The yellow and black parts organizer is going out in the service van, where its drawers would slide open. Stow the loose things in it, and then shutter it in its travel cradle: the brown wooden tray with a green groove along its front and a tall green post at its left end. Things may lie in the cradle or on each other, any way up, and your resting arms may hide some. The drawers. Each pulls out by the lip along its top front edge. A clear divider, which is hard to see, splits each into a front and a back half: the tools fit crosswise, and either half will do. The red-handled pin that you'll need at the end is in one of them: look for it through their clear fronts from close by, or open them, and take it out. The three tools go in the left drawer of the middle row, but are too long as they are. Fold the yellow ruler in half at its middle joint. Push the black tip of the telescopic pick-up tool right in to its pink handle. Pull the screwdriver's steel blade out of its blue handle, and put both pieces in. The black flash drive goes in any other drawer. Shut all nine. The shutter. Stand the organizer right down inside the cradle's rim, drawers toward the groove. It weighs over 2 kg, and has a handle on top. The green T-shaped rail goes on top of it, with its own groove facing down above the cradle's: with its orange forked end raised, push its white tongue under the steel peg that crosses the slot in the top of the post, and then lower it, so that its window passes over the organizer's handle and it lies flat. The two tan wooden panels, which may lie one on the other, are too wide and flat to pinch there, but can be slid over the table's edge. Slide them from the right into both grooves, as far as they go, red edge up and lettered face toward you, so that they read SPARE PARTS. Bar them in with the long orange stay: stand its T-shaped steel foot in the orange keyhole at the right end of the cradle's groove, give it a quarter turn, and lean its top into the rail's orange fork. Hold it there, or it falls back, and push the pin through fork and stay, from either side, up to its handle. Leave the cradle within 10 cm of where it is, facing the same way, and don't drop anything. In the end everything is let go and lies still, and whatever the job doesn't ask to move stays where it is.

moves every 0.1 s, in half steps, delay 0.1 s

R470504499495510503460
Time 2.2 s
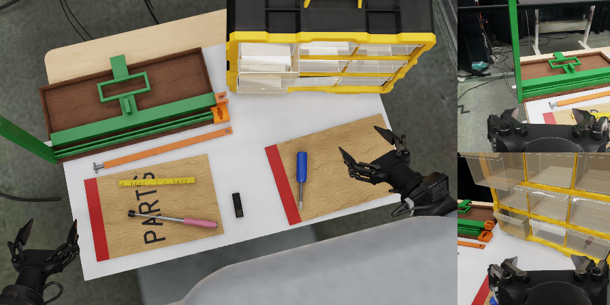C578 R566759317456557569585503552090e632661198 L409760274502559581600499499089e435679138

R442506498492520509460
R429496499496518513460
R435504513504510511466
R433516522510506510477
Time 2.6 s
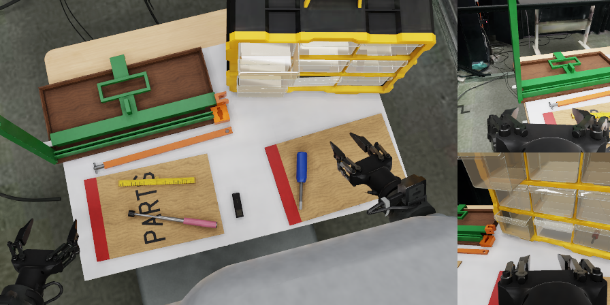C578 R557761316461558571590508543043e627668196 L409760274502559581600499499089e435679138

R437524523511504508488
R438526525511502508500
R437528531515502509500e424582484
R440528530515502507500e411580476
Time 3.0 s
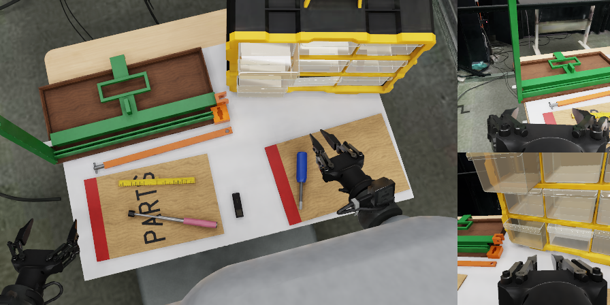C578 R546765320460551576590510542026e621679197 L409760274502559581600499499089e435679138

R443532532515502509500
R443532536519496509500
R449534537517494505500e419564508
R450538538519494506500e409566508
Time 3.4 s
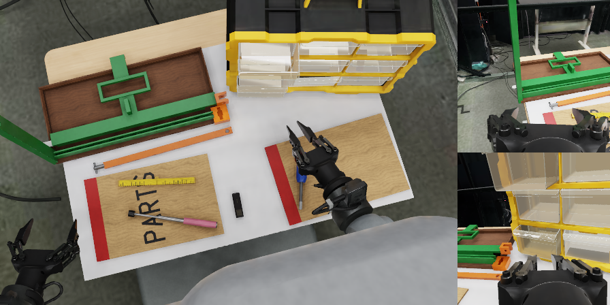C578 R533772326455538581589508546026e606695197 L409760274502559581600499499089e435679138

R453536544521496508500
R459538537517494505500
R454534538519490506500e450548552
R452538540521490506500e445550565
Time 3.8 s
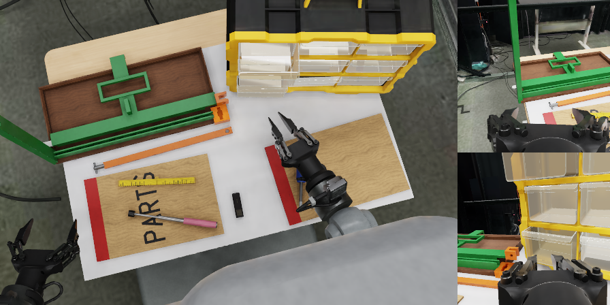C578 R525777333450525583586505550026e594705201 L409760274502559581600499499089e435679138

R461536538517494505500
R476522553508496501500
R491508570
R501494584
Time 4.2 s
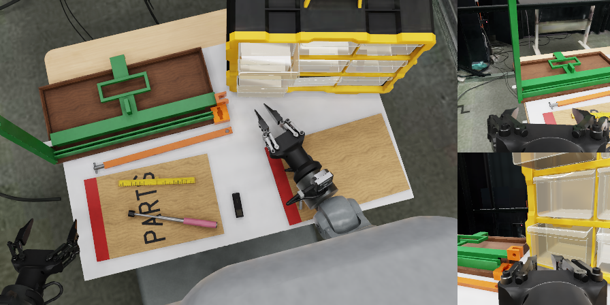C578 R517784340445515582583502556026e586713212 L409760274502559581600499499089e435679138

R504494558e481514535
R503496537e484508520
R501498529
R500498522
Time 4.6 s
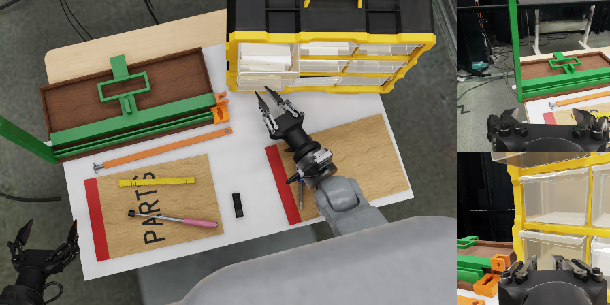C578 R517783352444514582583501556026e583716220 L409760274502559581600499499089e435679138

R501496518e486506508
R502498511e487504502
R503498507
hold
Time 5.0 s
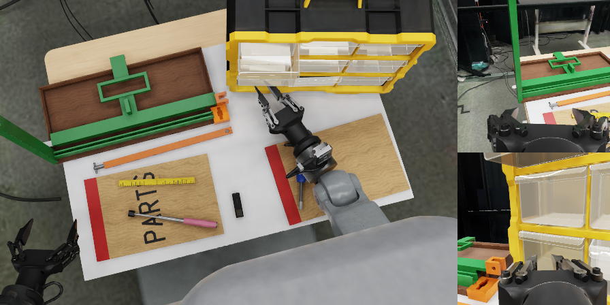C578 R517783354445514582583501556026e581716221 L409760274502559581600499499089e435679138

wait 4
R500500502
R499500504
hold
hold
hold
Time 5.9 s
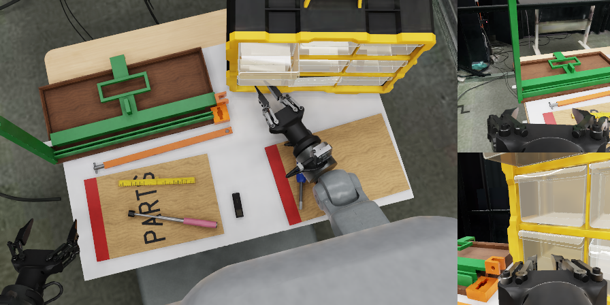C578 R517783354445514582583501556025e581717221 L409760274502559581600499499089e435679138

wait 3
R500496500
R500496500
R500496500
R500496500
R500496500
R500496500
hold
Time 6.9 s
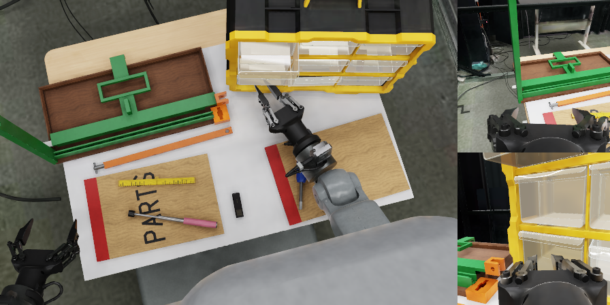C578 R517783355445514582583501556025e581716221 L409760274502559581600499499089e435679138

hold
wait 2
R526476470504496487500
R551450442509494475500
R554440424510492469500e556452404
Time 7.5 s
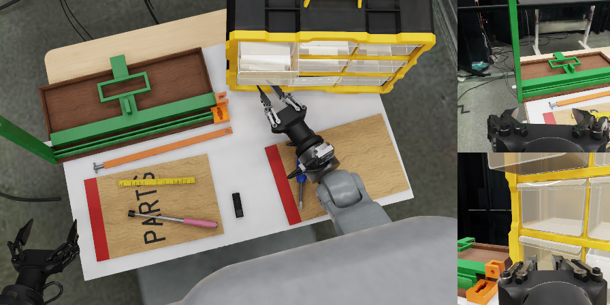C578 R520779352445515582582495557025e584714217 L409760274502559581600499499089e435679138

R541436422510490467500e546448405
R519432428510492467500
R506432432510492465500
R491428439510490467500
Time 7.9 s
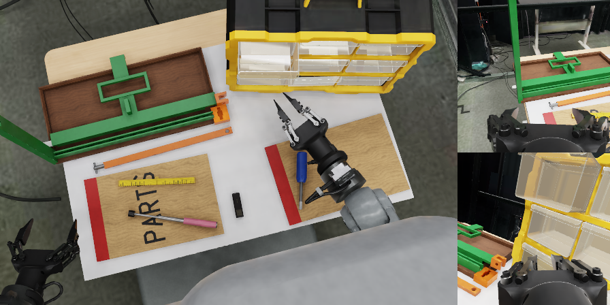C578 R527764339445522580575471559025e594705201 L409760274502559581600499499089e435679138

R487430447510490467500
R481428460510490465500
R477428467510490465500
R471424481512490468500e508478477
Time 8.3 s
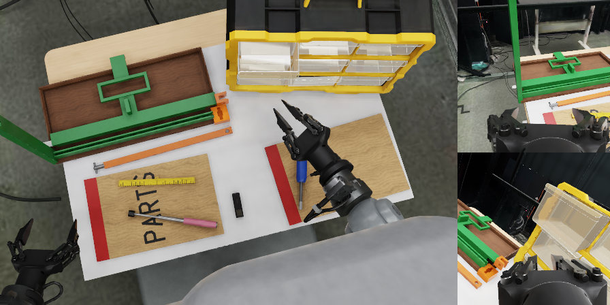C578 R524750331446530579561448560025e600696192 L409760274502559581600499499089e435679138

R468428488510490467500e502488486
R477454524505496483500
R486478556503498496500
R495494574503498496500
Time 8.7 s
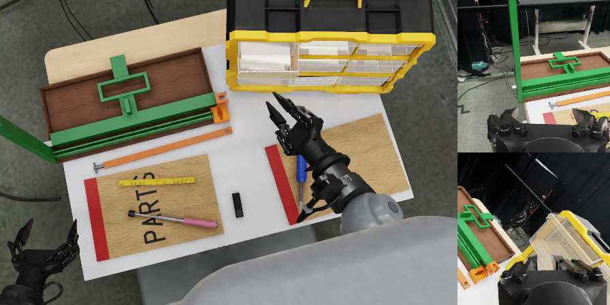C578 R520738332448534578548436560025e600696192 L409760274502559581600499499089e435679138

R500498577
R500502577e477544559
R502502578e471544558
R501502549
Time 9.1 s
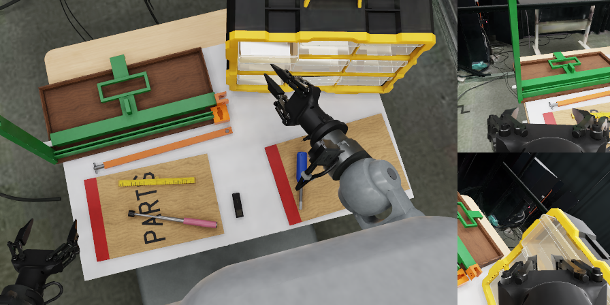C578 R519737345447534578546434560025e598703202 L409760274502559581600499499089e435679138

R503502531
R500508522
R503508519
R502508513
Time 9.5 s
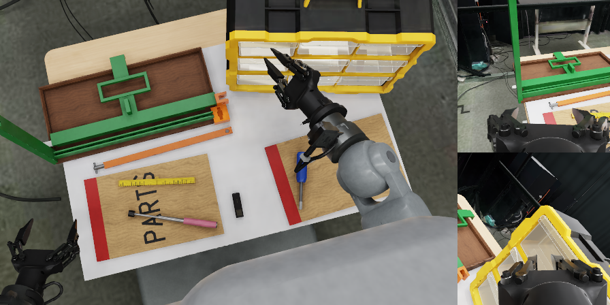C578 R519736354448533578546434559025e596707209 L409760274502559581600499499089e435679138

R503508507e489506502
R502508502e490504500
R516498477
R531490453
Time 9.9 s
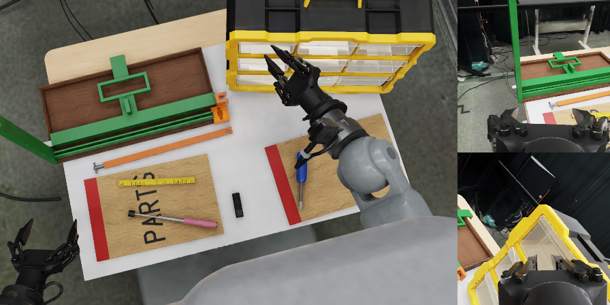C578 R519736354448533578546434559025e595708209 L409760274502559581600499499089e435679138

R528508460510496490500
R515528482522492480500
R508546491523490476500
R505546493523490476500
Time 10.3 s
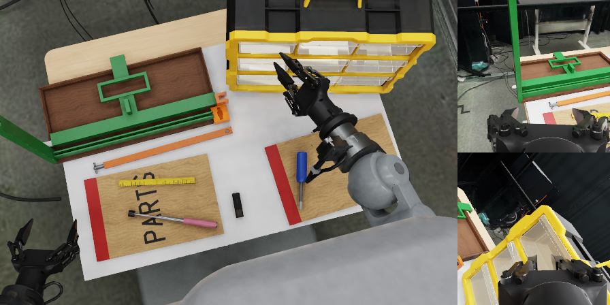C578 R523735350448528581538423551025e599704204 L409760274502559581600499499089e435679138

R507546493525490476500
R507546493524488478500e494504501
R509546496525488476500e487508502
R514540501524492478500
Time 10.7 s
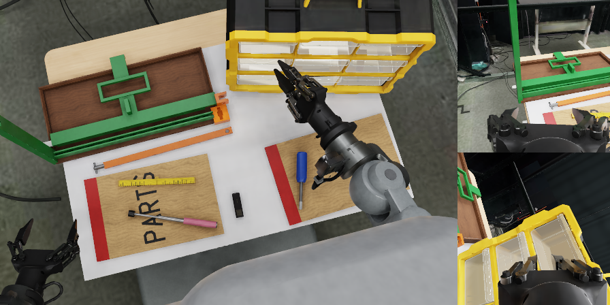C578 R524741348444520581520409536025e600703205 L409760274502559581600499499089e435679138

R508538499522492480500
R504534499520494481500
R504530499515494484500e483512503
R504522499508496491500e474512495
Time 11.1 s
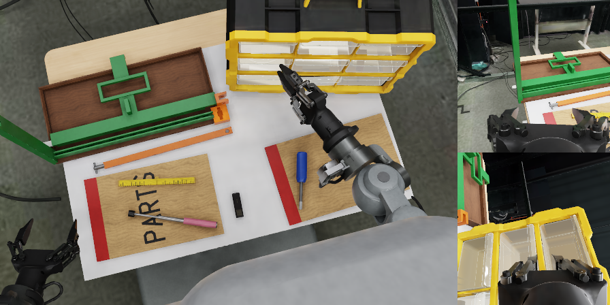C578 R525745348442513580506402520025e600704207 L409760274502559581600499499089e435679138

R509518504507500493500
R504518501512498490500
R504524499512496488500
R504524499510494488500
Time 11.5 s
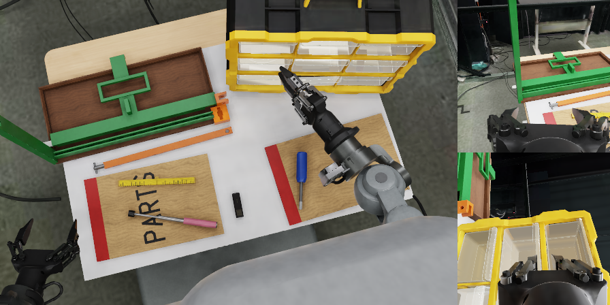C578 R526747348441510580499401512025e597706208 L409760274502559581600499499089e435679138

R504518501505496493500e489508504
R502512500e484508497
R504508503
R502508500
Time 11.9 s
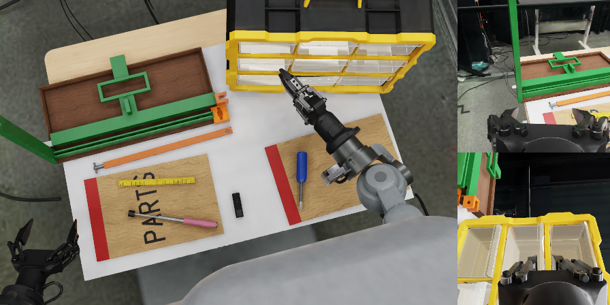C578 R526749348439509579495400508025e597707209 L409760274502559581600499499089e435679138

R502508500
R502508500
R500508498
R500506498
R500504500
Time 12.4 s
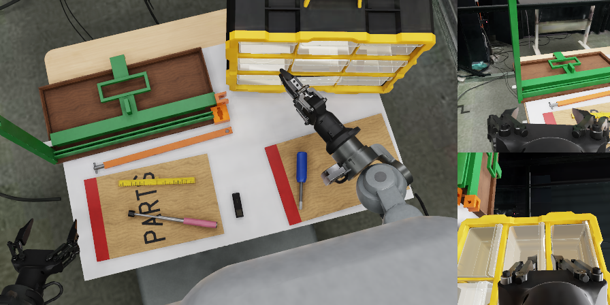C578 R526750348439509579495400508025e597707210 L409760274502559581600499499089e435679138

R500504500
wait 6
R489504514500492500500
R479508529500482500500
R481502535502488500500
R486498530e478518522
R485498514e473514505
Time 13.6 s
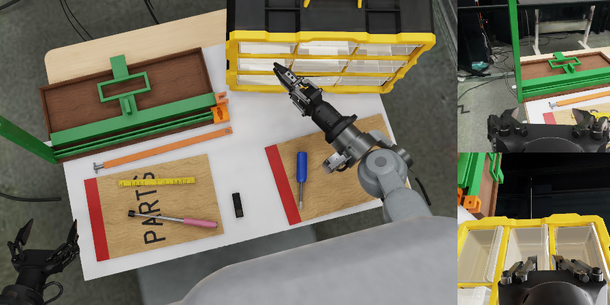C578 R522751353433509574494400507025e597709216 L409760274502559581600499499089e435679138

R494498511
R499498508500500500474
R499500504500500500474
R502498500500500500484
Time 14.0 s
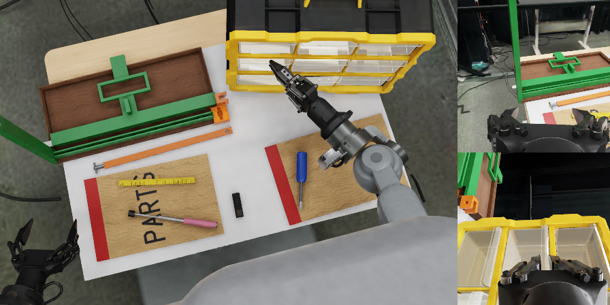C578 R521751354433509574495400507014e594711217 L409760274502559581600499499089e435679138

R502502500500500500488
R502502500500500500488
R502502500500500498488
R502502488
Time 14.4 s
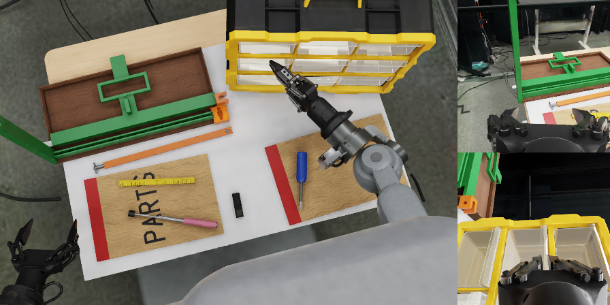C578 R521751355433509574495400507012e594711217 L409760274502559581600499499089e435679138

R502502476
R501502449
R500502431
R502502445
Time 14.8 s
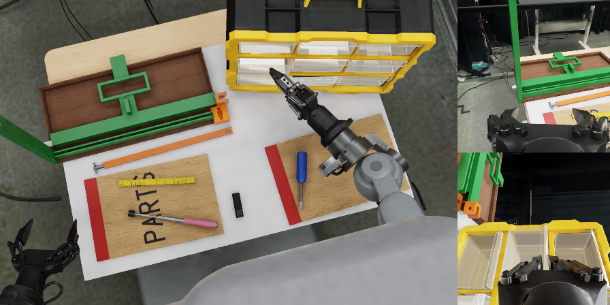C578 R521751348433509574494400507012e595709213 L409760274502559581600499499089e435679138

R501502447
R502502445e496482453
R502502445e496482453
R502502468
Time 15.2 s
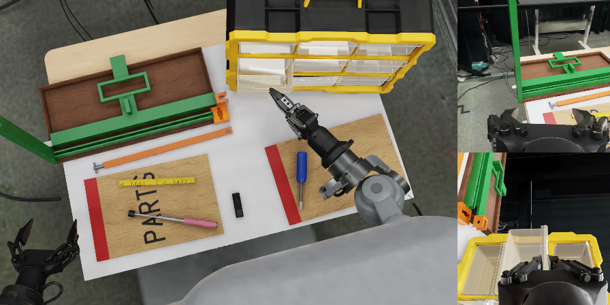C578 R520751338433509574494400507012e596706204 L409760274502559581600499499089e435679138

R501502472
R501500472
R501502470
R502502476
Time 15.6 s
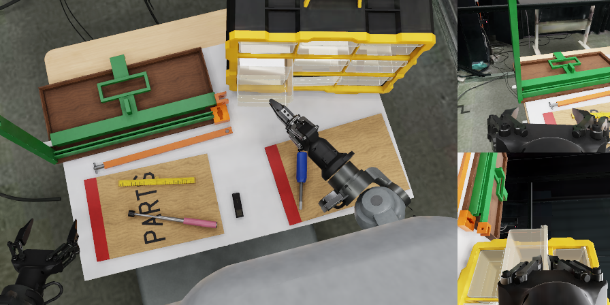C578 R520751333433509574494400507012e595704200 L409760274502559581600499499089e435679138

R502502480
R501500482
R501502482
R501502482
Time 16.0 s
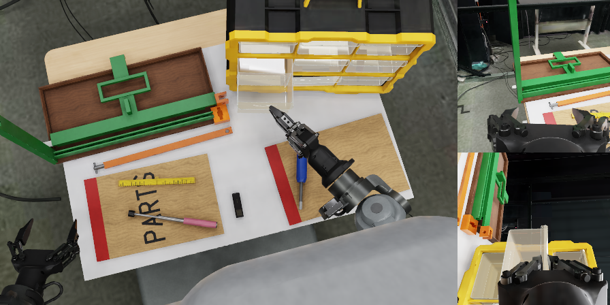C578 R520751329433509574494400507012e596702197 L409760274502559581600499499089e435679138

R501500484
R502500490
R501502494
R502502498
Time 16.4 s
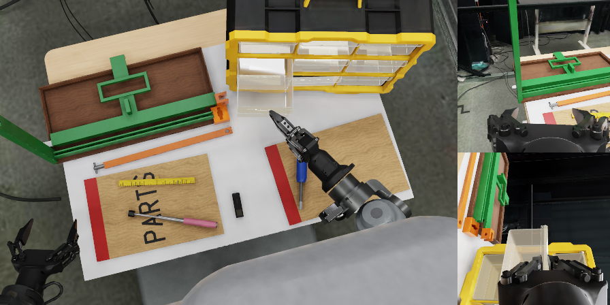C578 R520751327433509574494400507012e596701196 L409760274502559581600499499089e435679138

R502500498
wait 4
R502502498498500500515
R502502498498500500515
R500500500500500500513
hold
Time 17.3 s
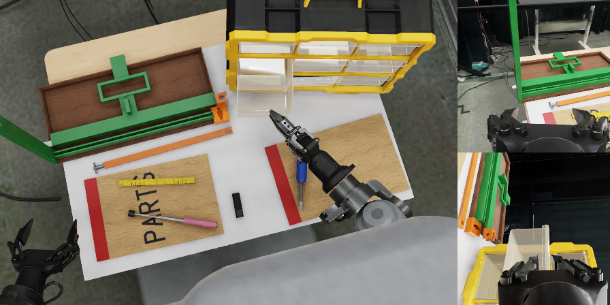C578 R521752327433510574494401508024e596701195 L409760274502559581600499499089e435679138

hold
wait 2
R515496482
R533496465
R555512479498506500500
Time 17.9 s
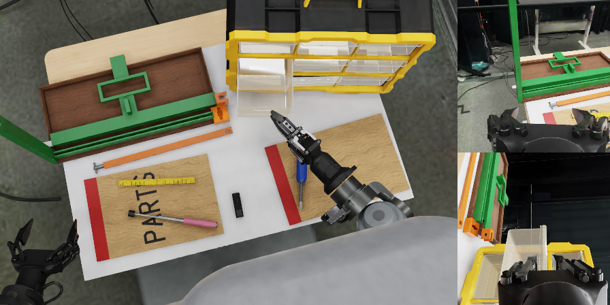C578 R522750325433509574495400507026e597700194 L409760274502559581600499499089e435679138

R567522502496514499500
R569524514496516497500
R566526516496516497500e510494502
R567528520498516500500e513498508
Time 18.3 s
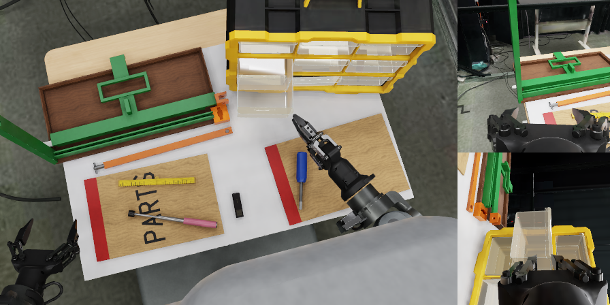C578 R533753325439510578494401509026e598697192 L409760274502559581600499499089e435679138

R564530518498514500500
R564530526496514497500
R563526532498514498500
R561526533498514500500
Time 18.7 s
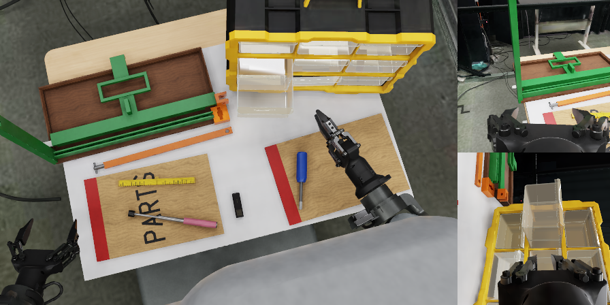C578 R547759330448512585495401511026e599698193 L409760274502559581600499499089e435679138

R561528533498516500500e506510521
R561528535498516498500e508510524
R553530532498512498500
R557528535498514500500
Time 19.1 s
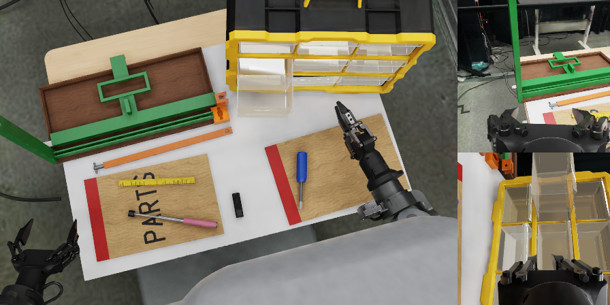C578 R559765336458514590495401513026e600700197 L409760274502559581600499499089e435679138

R561528535498516500500
R555524532498514500500
R535516521498508500500e505506517
R529514518498508500500e507504518
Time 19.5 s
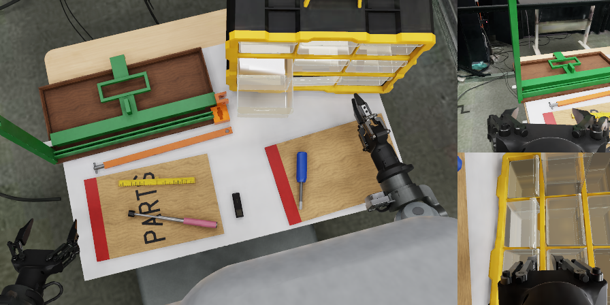C578 R570770342466515593496401515026e598703201 L409760274502559581600499499089e435679138

R527514517498506500500
R525514517500506500500
R524512514
R520508512500504500500
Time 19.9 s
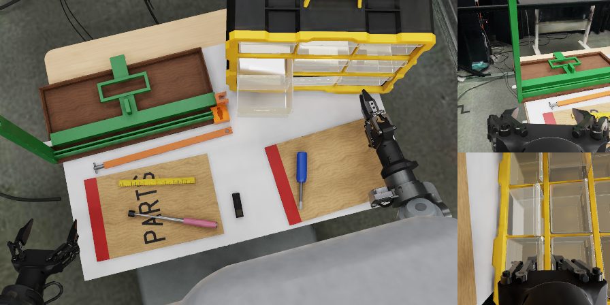C578 R575772345470516594497401515026e599704204 L409760274502559581600499499089e435679138

R517506509498504500500
R515506509498504500500
R515506509500504500500
R515506509
